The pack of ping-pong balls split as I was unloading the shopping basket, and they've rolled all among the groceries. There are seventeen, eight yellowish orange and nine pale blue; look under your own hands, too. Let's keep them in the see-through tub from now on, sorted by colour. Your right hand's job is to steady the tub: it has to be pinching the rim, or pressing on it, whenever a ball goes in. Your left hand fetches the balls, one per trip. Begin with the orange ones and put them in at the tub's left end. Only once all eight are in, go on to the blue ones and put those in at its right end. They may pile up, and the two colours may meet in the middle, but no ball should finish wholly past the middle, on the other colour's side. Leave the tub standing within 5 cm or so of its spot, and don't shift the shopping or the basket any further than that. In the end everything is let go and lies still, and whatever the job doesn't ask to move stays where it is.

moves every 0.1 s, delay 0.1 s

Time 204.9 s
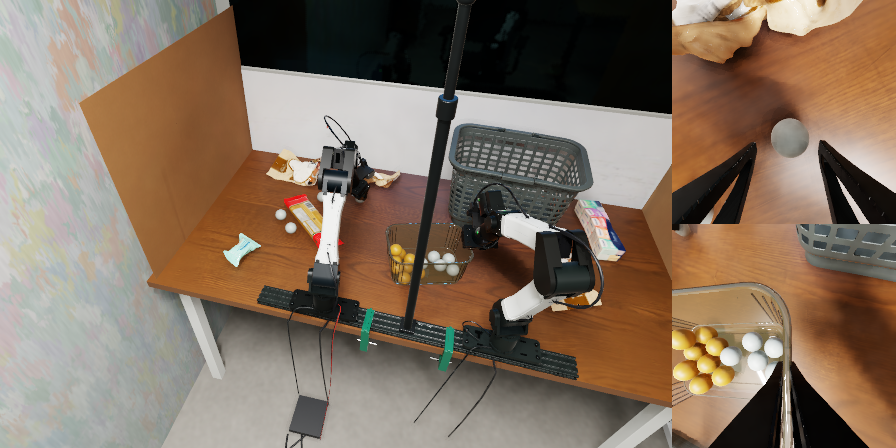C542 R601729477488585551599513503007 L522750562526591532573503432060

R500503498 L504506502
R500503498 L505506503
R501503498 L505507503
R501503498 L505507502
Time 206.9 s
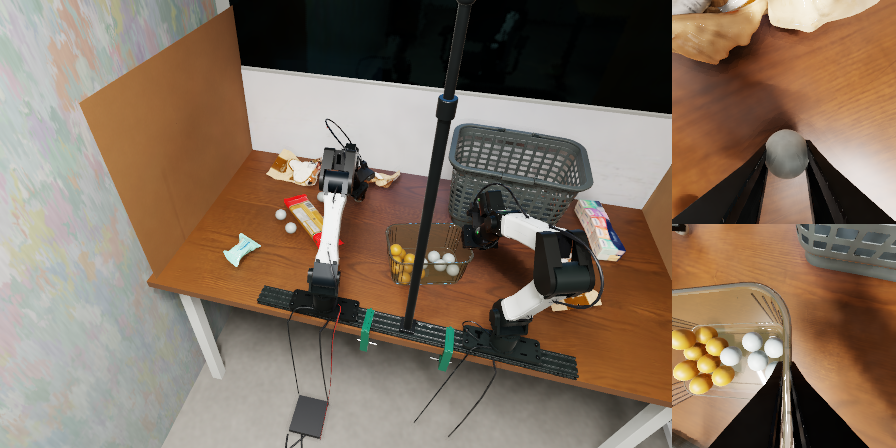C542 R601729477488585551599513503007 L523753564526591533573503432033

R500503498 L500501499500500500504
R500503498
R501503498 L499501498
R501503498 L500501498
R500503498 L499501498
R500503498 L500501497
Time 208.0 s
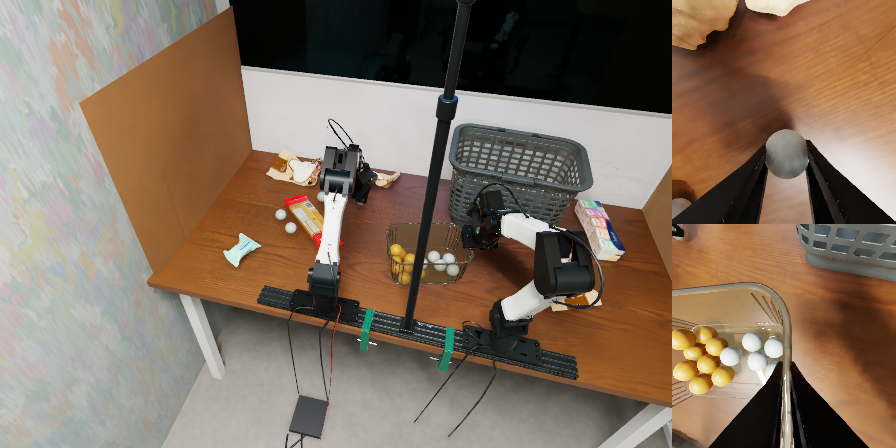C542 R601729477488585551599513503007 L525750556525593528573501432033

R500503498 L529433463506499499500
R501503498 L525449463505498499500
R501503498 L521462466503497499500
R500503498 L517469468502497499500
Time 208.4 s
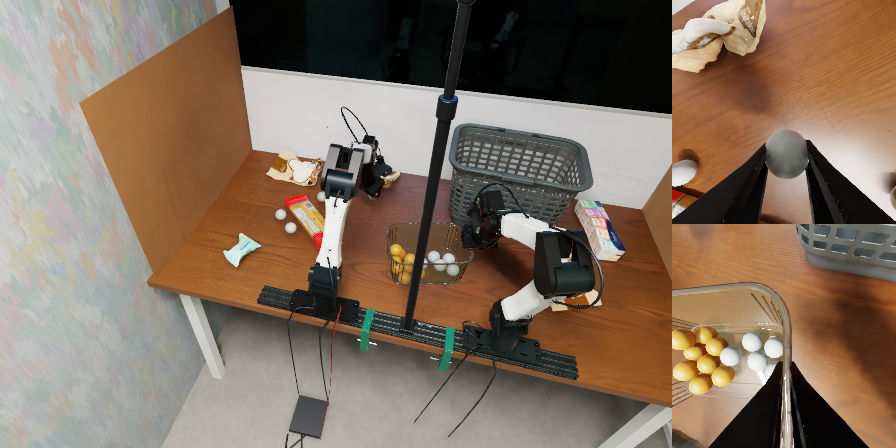C542 R601729477488585551599513503007 L536734543526592530571503430033

R500503498 L510475479502497499500
R500503498 L511474479502497499500
R501503498 L513474475502496499500
R501503498 L517473468501496499500
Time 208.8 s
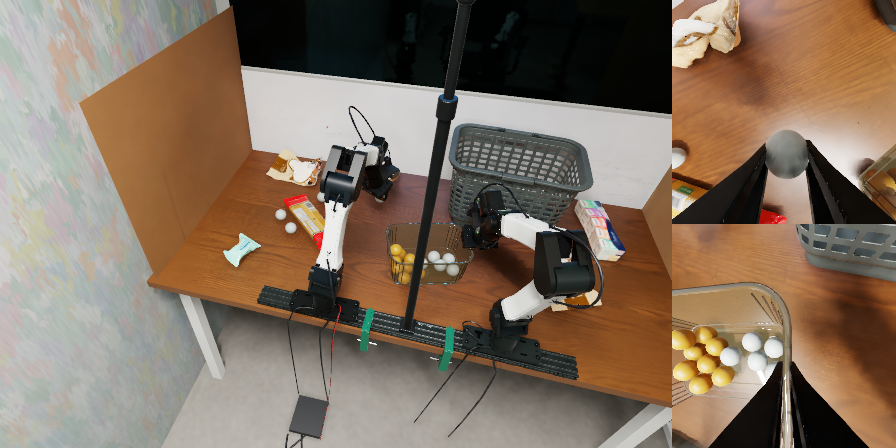C542 R601729477488585551599513503007 L540730534525592529572502431033

R501503498 L520471466499494497500
R500503498 L519472467497492496500
R500503498 L514477475498491497500
R500503498 L514479475496490496500
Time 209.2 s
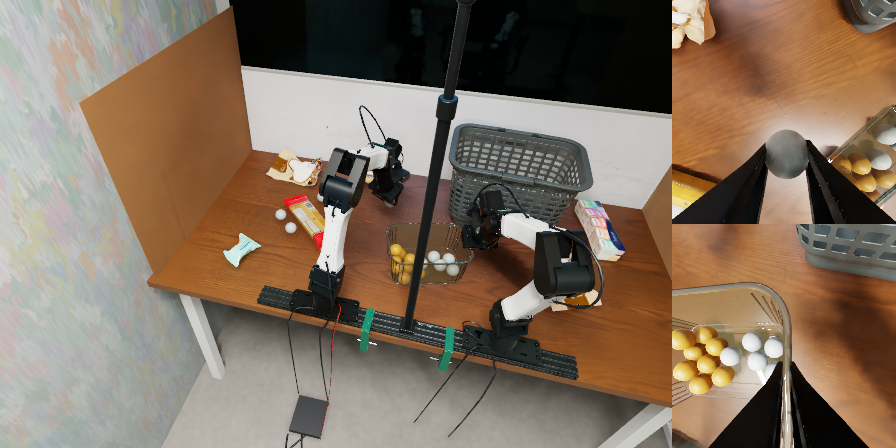C542 R601729477488585551599513503007 L548725522525593525574498433033

R501503498 L515480472494489496500
R501503498 L517479469492488495500
R500503498 L520478469493487495500
R500503498 L521477470493486494500
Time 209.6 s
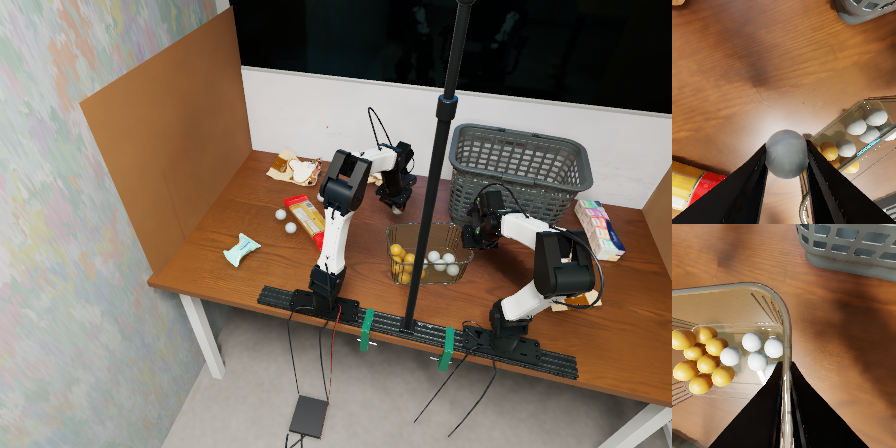C542 R601729477488585551599513503007 L552724511523596517580492440033

R501503498 L522476471493486493500
R501503498 L523476472493486492500
R500503498 L524476471493486492500
R500503498 L525477470492487491500
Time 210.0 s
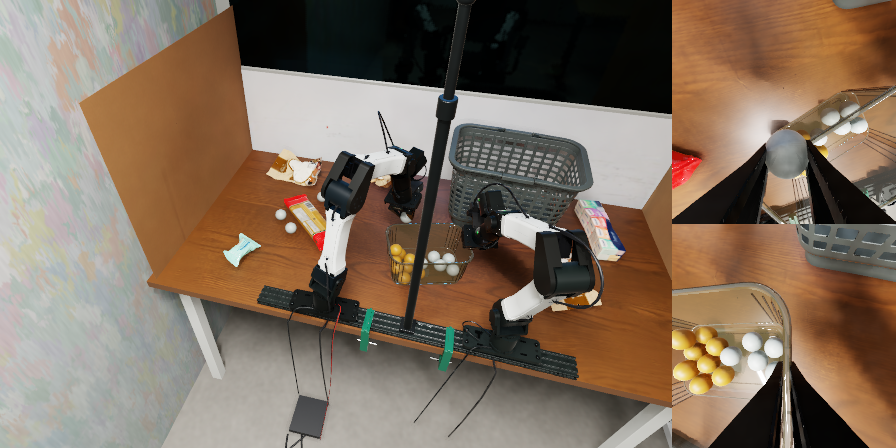C542 R601729477488585551599512503007 L558722500522597511586486451033

R500503498 L527480464490488491500
R501503498 L528483461488488491500
R501503498 L532484453486490489500
R500503499498503501500 L537485445483491487500
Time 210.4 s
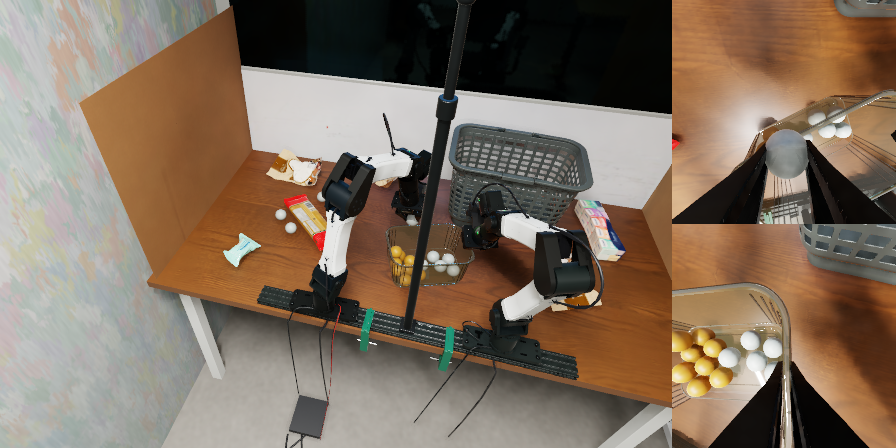C542 R601729476488585551599511506007 L562721495520597512593485466033

R500502499498504502500 L540487438480493486500
R501501500499505503500 L543490429476495484500
R502500502499507503500 L538490435477499484500
R501500501499505502500 L522493459483493490500
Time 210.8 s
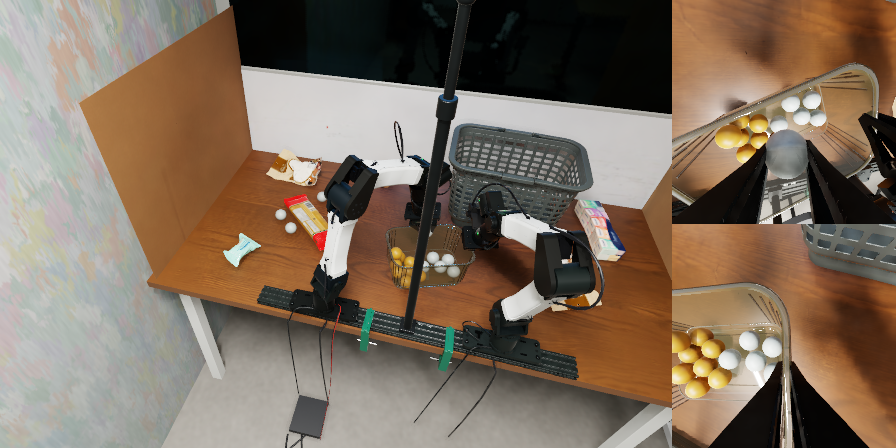C542 R601729476488585551599511506007 L572722480526597500593475475033

R501500501500504501500 L517498473488489492500
R501500501500503501500 L519504469488488493500
L515513472487489494500
R501501501 L511518480487488494500
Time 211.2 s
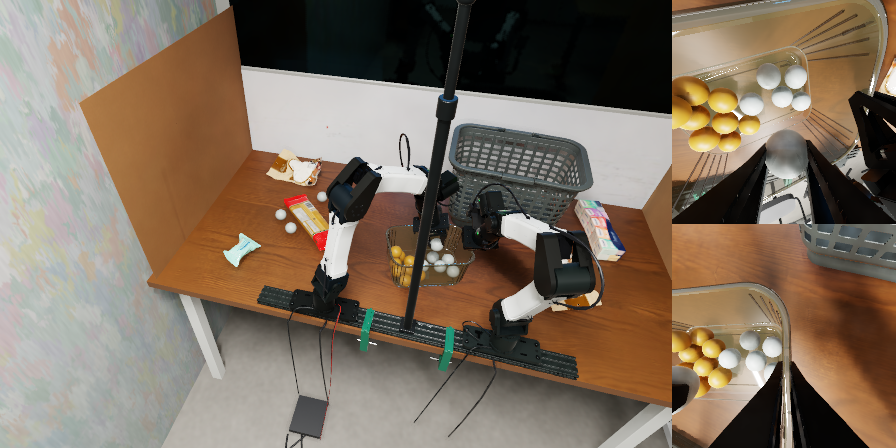C542 R601729476488585551599511505007 L577725471531595491593468485033

L507524488489490495500
L505526491490492497500
L503518493492495499500
R502501501 L503518494493496500500
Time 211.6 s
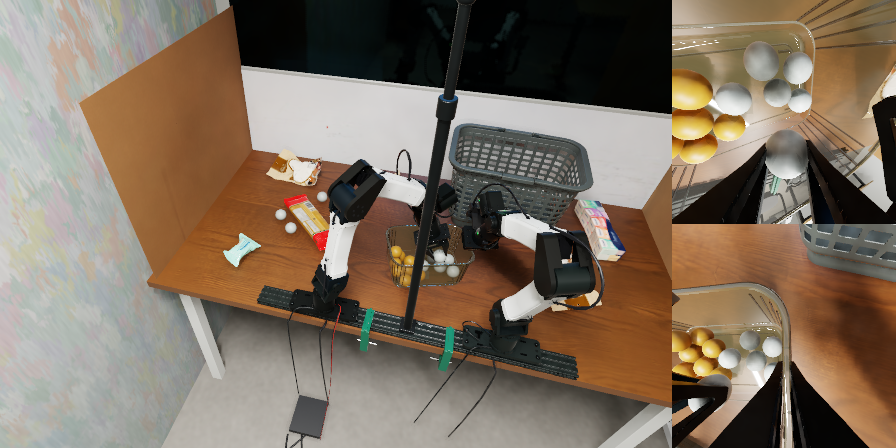C542 R601729476488585551599511505007 L580734467538591486592461499033

R502501501 L505517496495497499500
R501501501 L505515496496498499500
L503514495497499500500
L505511496
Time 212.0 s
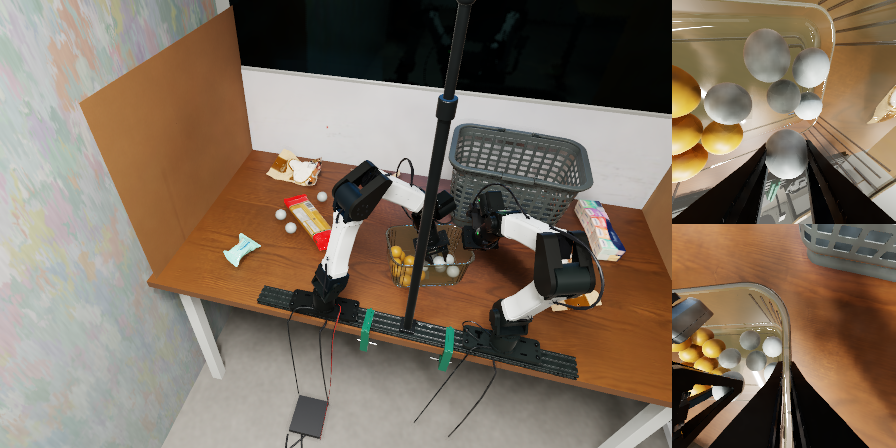C542 R601729476488585551599512505007 L581740466539591484592461503033

L504511497
L502510497
R502501501 L501511498497500501500
R502501501 L502511498
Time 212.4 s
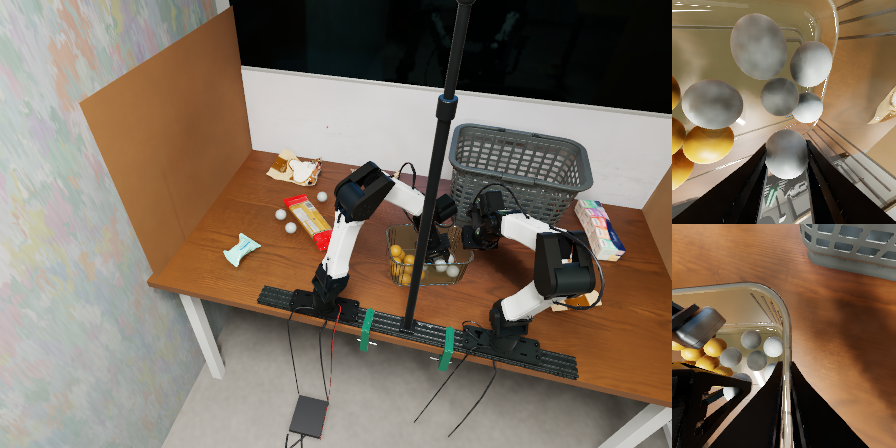C542 R601729476487585551599512504007 L582742465540590483592460503033

R502501501 L502511499
R502501501 L503508499
R502501501 L503505499
R502501501 L502503500
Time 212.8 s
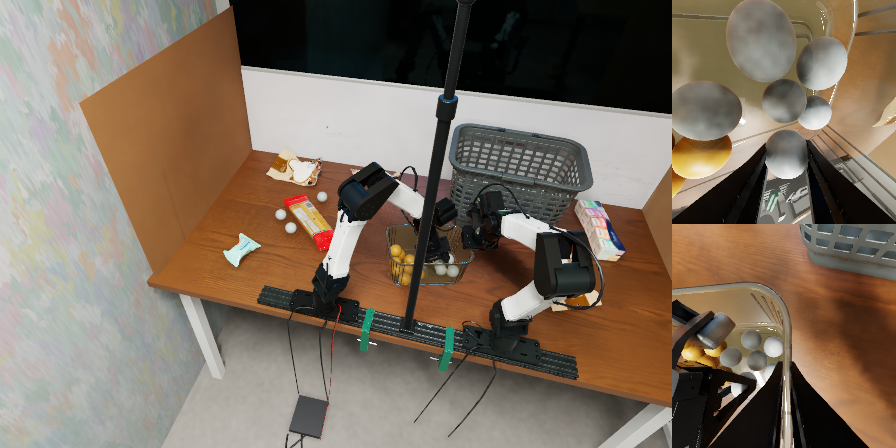C542 R601729476487585551599513504007 L583745465539590482592461504033

R502500501
R502500501
R502500501 L502500500499500500514
R502501501 L502501500499500500514
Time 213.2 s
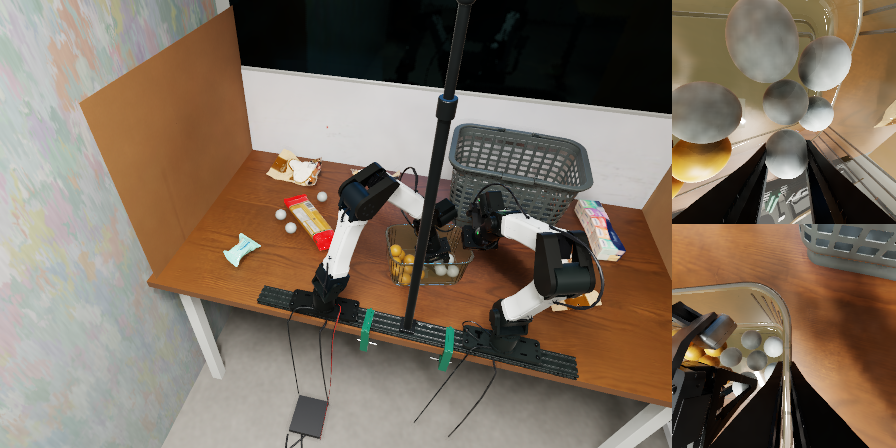C542 R601729476487585551599513504007 L583746465539590482592461504035

R502501501 L502500500500500500509
R502501501 L502498500
R502501500 L503497500
R502500501 L503497501
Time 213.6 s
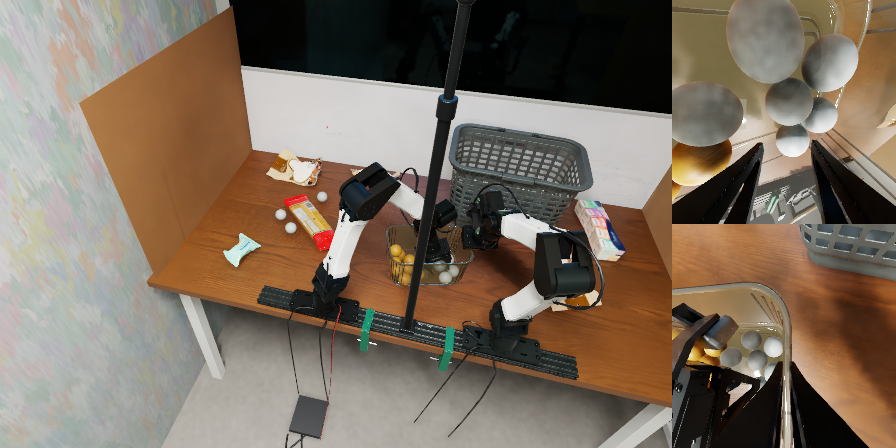C542 R601729476487585551599513504007 L583747464538590482592462504046

R502501501 L503497501
R502501501 L502498501
R502501501 L502498501
R502500501 L502498501
R503501501 L502498501
R503500501 L501498501
R502501501
hold
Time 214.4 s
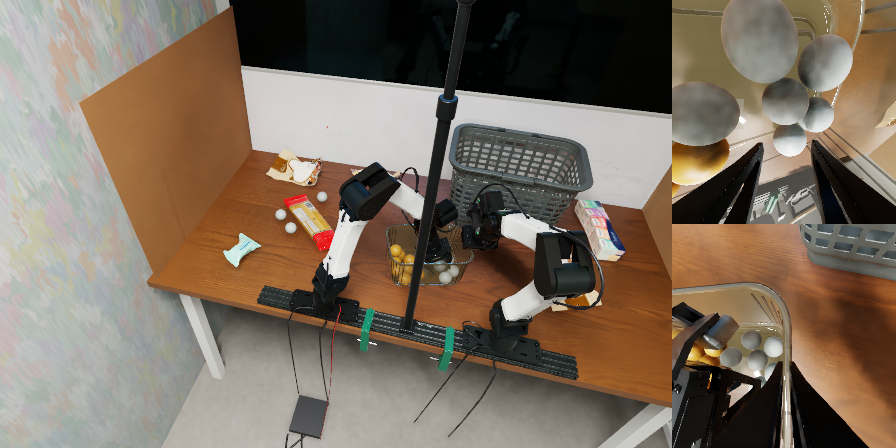C542 R601729476487585551599513504007 L583746464539590482592461504046

hold
R502500501 L493483502
R502500501 L486467504
R502500501 L483446508
R502501501 L485429514503500494500
R502501501 L484425518505502493514
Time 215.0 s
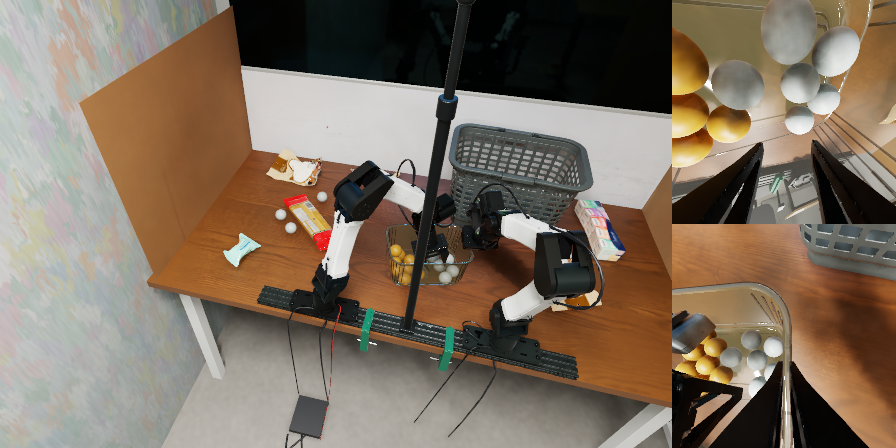C542 R601729476487585551599513504007 L577738464533592479594467506046

R502501501 L480430518505504494514
R502500501 L473452519506506495507
R502500501 L468470520507508496500
R502500501 L462482519508509498500
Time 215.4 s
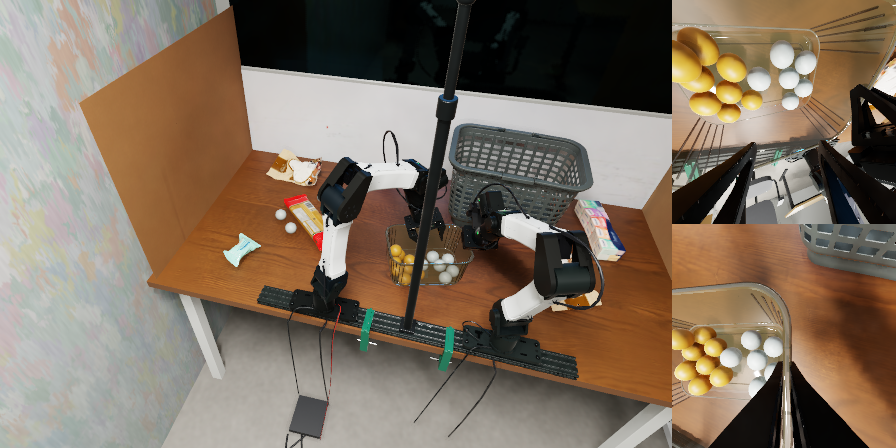C542 R601729476487585551599513504007 L570719469535592481594465505060

R503501501 L473487514507508498500
R503501501 L472491514508509498500
R502501501 L466496514508510500500
L457498517509511502500
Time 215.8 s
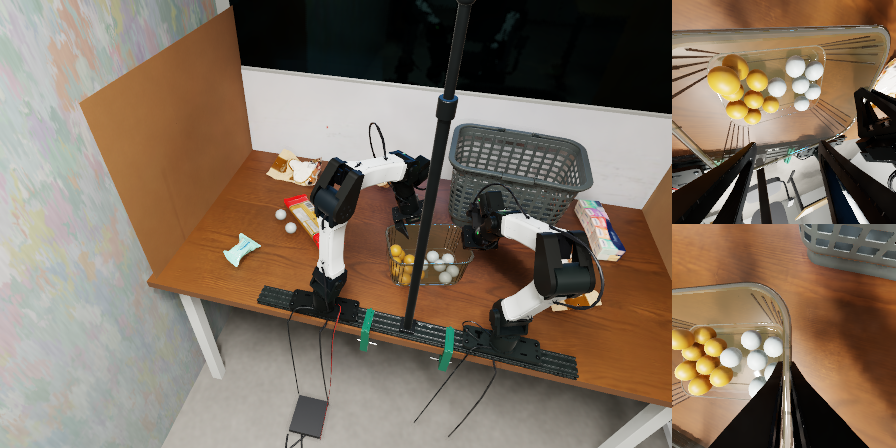C542 R601729476487585551599513504007 L561715474535592483593465498060

R502501501 L465500511508510502500
R502500501 L464504510509511503500
R502500501 L460506511508511503500
R502500501 L453508514509511504500
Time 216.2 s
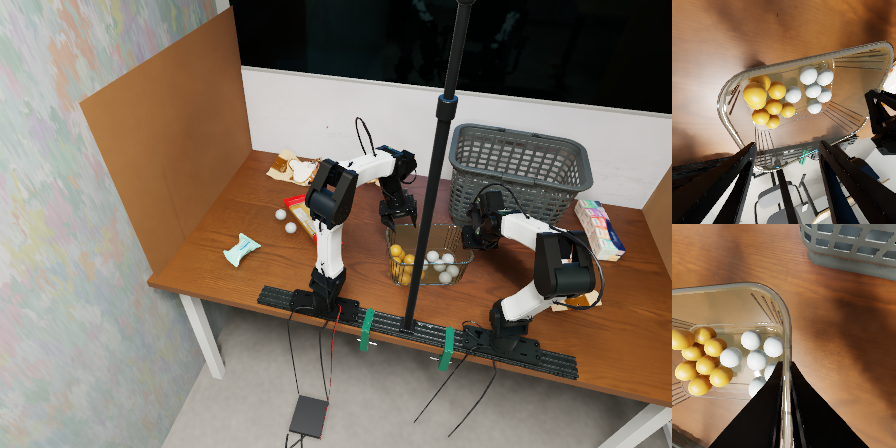C542 R601729476487585551599513504007 L551715479533593487593466490060

R502501501 L464506510508510504500
R502501501 L464506508508511504500
R502501501 L460507509508511504500
R503501501 L453508512508511505500
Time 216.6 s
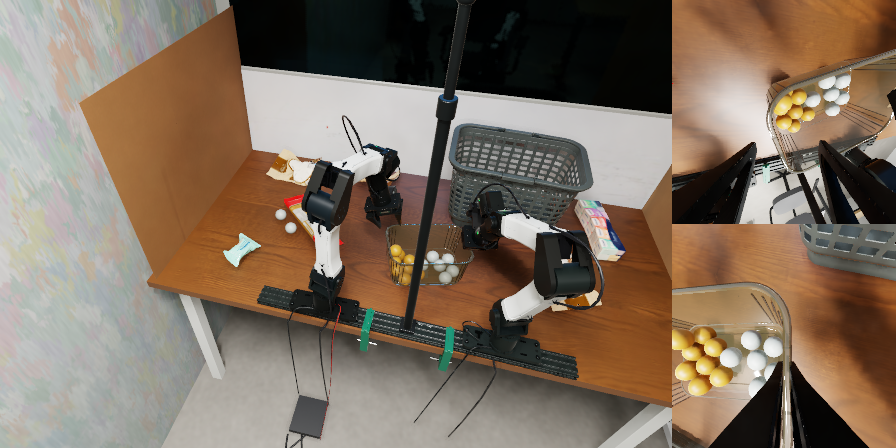C542 R601729476487585551599513504007 L540716484530595491593469481060

R502500501 L465506507506510504500
R502500501 L465506506506511504500
R502501501 L461507507507511504500
R502501501 L463506506506510504500
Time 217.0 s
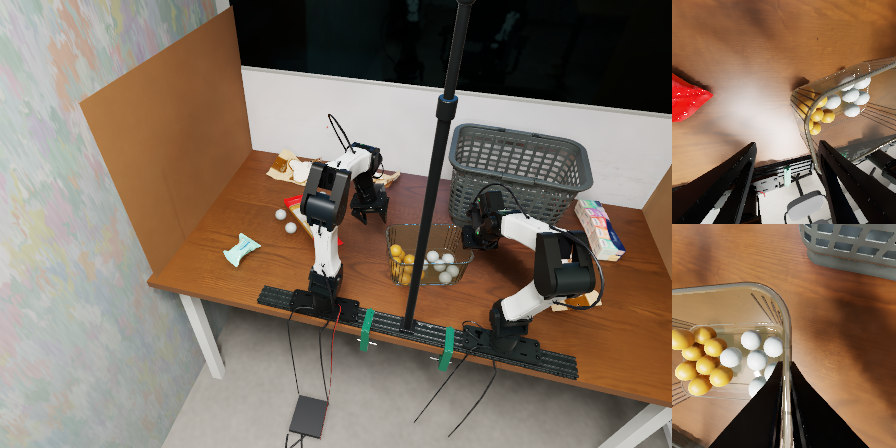C542 R601729476487585551599513504007 L529718489527596495593473473060

R502500501 L463506506507511505500
R502500501 L462507507507511505500
R502500501 L457508509508511505500
R502500501 L456508510508512505500
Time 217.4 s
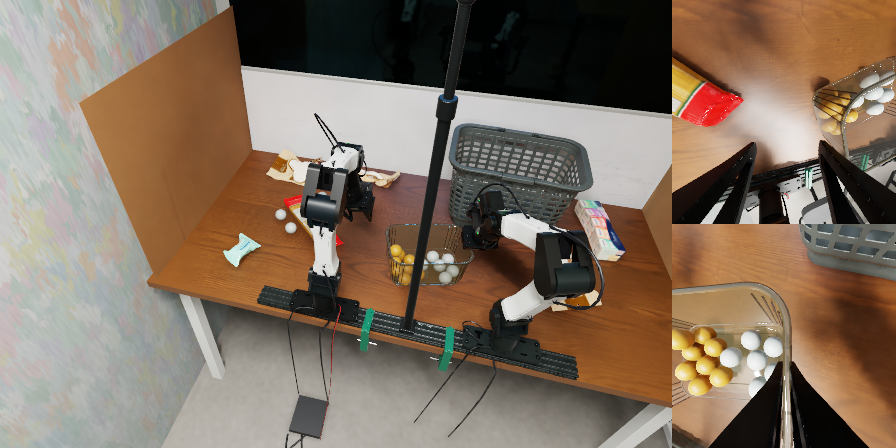C542 R601729476487585551599513504007 L518719494523597499592478466060

R502501501 L457507510508513505500
R503501501 L458508510508513505500
R502501501 L459509510507513505500
R502500501 L459511509506513506500
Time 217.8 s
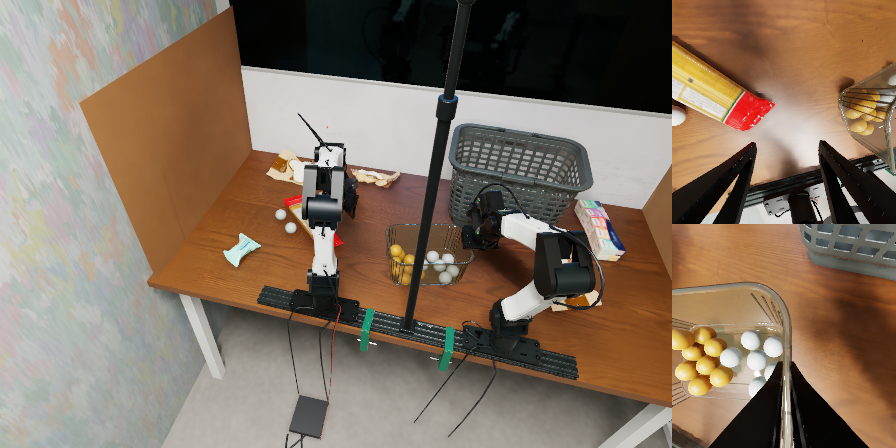C542 R601729476487585551599513504007 L505720499520598507589484458060

R502501500 L459512508505513506500
R502501501 L459512509505513505500
R502501501 L460512510505513505500
R502501501 L461512511505513505500
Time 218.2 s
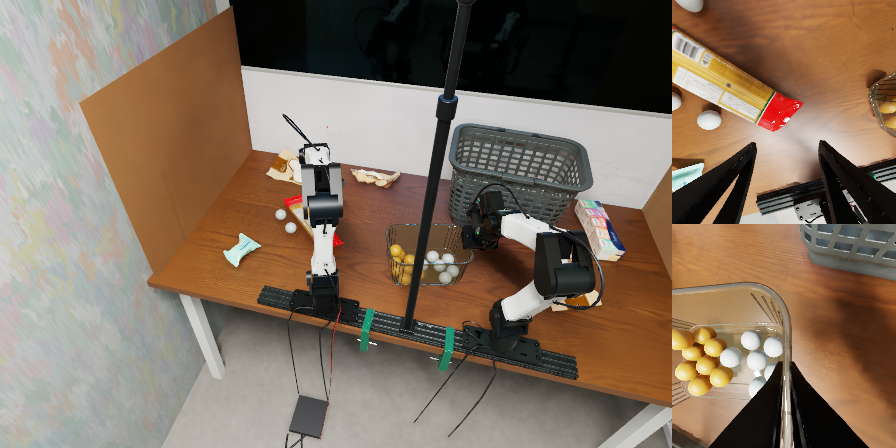C542 R601729476487585551599513504007 L492722504517598512586491450060

R502501501 L461511512505512505500
R502500501 L461510513505511504500
R503500501 L461510514505510504500
R503500501 L462512514504509503500
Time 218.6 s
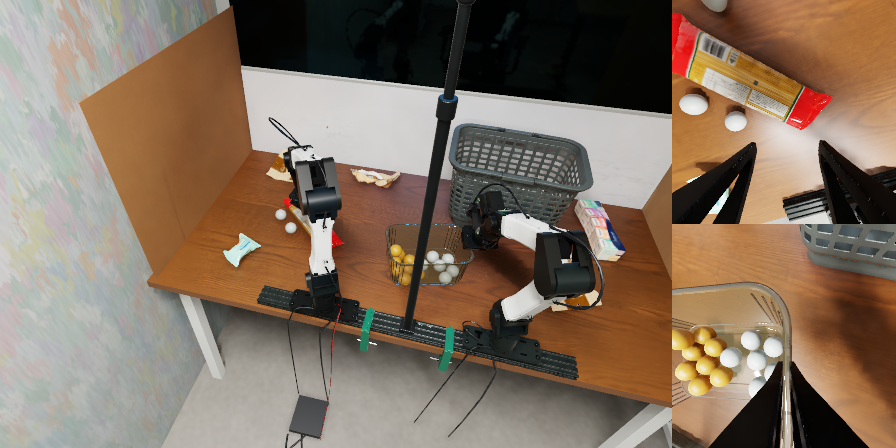C542 R601729476487585551599513504007 L480726508515598516582497443060

R502501501 L464514513503508502500
L467516512502506501500
R502501501 L479511508502505500500
R502500501 L483511506502504500500
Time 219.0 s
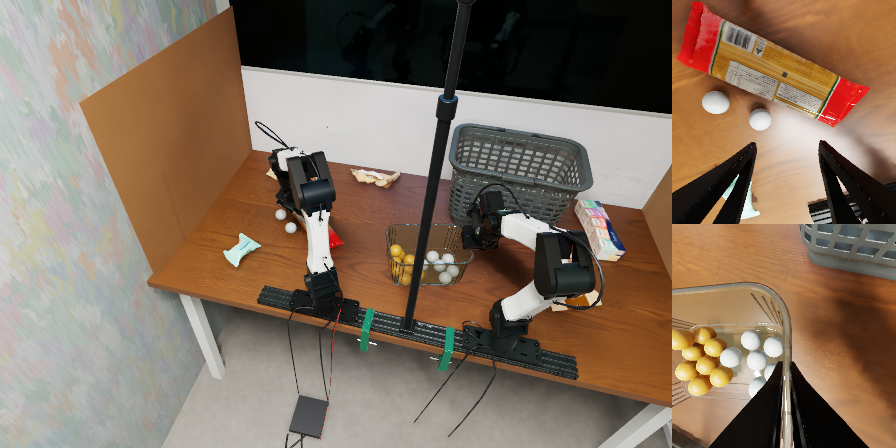C542 R601729476487585551599513504007 L468731513513598517580500440060

R502500501 L485510506502504499500
R502500501 L486510506501503499500
R502501501 L489511504
R502501501 L491509504
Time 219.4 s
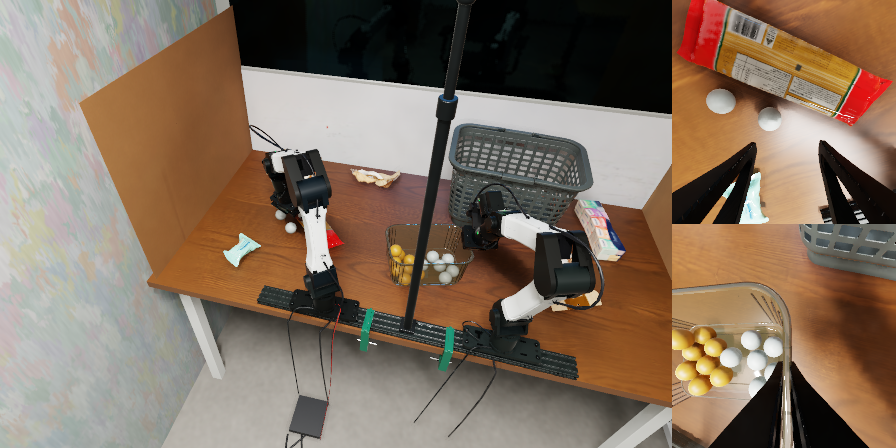C542 R601729476487585551599513504007 L464734514513598517578500438060

R502501501 L491509503
R502500501 L492507503
R503500501 L493507502
R503501501 L494508502
